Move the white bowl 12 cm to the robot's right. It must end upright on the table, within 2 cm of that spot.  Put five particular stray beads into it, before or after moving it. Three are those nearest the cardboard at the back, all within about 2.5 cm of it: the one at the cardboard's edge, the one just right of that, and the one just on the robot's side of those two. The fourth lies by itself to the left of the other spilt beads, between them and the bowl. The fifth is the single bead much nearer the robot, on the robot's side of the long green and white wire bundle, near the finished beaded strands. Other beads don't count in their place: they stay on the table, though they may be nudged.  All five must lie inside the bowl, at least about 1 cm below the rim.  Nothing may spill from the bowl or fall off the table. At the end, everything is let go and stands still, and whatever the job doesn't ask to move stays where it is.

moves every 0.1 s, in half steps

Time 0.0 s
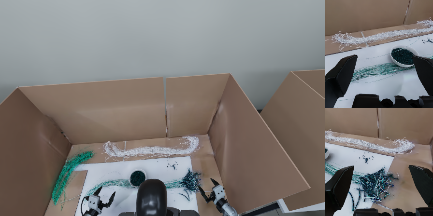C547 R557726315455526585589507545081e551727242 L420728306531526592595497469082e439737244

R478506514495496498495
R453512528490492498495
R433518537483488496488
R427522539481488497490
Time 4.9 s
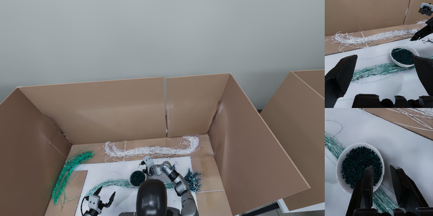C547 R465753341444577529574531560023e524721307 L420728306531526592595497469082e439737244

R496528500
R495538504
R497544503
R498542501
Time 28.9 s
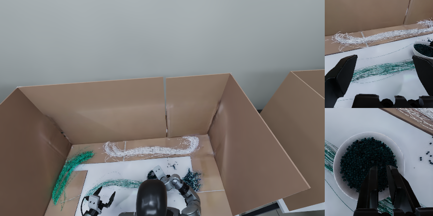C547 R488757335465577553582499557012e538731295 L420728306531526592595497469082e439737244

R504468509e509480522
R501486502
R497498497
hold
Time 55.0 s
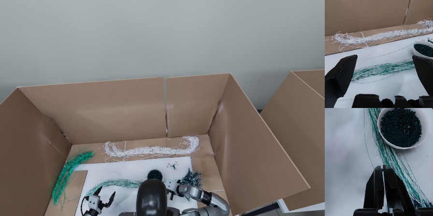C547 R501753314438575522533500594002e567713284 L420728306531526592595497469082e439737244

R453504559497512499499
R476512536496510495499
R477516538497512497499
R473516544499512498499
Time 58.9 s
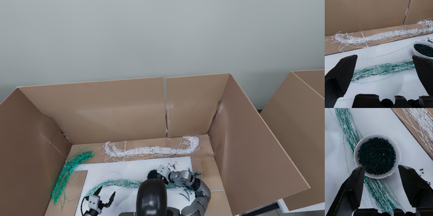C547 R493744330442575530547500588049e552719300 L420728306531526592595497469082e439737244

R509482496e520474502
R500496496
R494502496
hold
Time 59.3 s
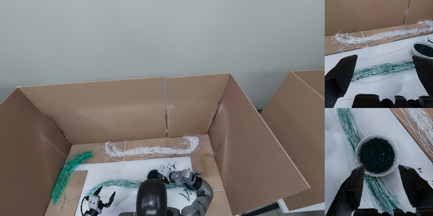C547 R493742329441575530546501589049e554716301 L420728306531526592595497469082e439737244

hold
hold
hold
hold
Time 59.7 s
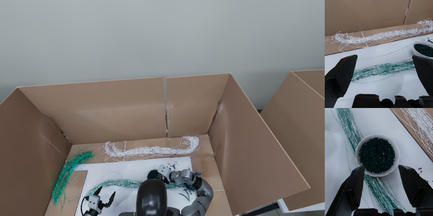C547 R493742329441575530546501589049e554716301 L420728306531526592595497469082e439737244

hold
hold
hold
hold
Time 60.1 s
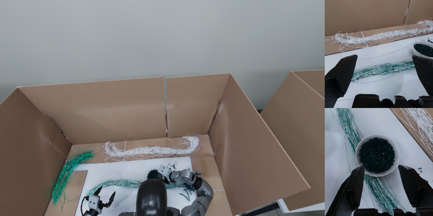C547 R493742329441575530546501589049e554716301 L420728306531526592595497469082e439737244

hold
hold
hold
hold
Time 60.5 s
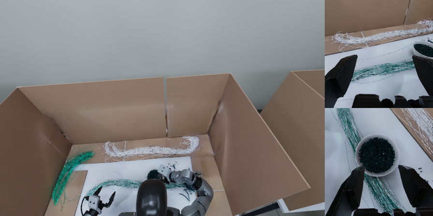C547 R493742329441575530546501589049e554716301 L420728306531526592595497469082e439737244

hold
hold
hold
hold
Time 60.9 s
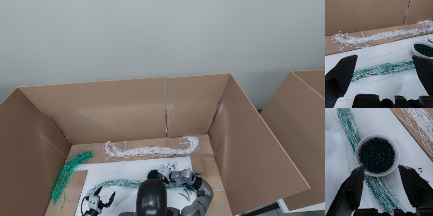C547 R493742329441575530546501589049e554716301 L420728306531526592595497469082e439737244

done
